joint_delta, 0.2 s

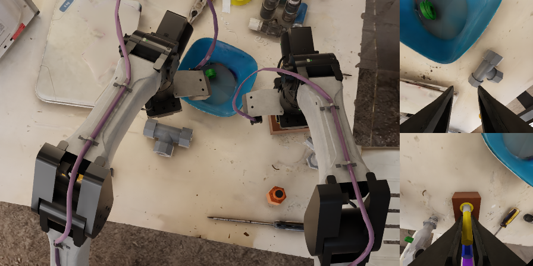R joints 14 133 113 -70 1 -91, 439 -124 69, 1 -2 -100, 97 26 1, 13. L joints -13 124 105 -71 -1 54, 410 137 101, 0 1 -100, -92 -39 -1, 40. Camera 142 12 990, 23 4 -97, 17 -99 0

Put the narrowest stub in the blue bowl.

R500500500500500500487 L513446438512505662501
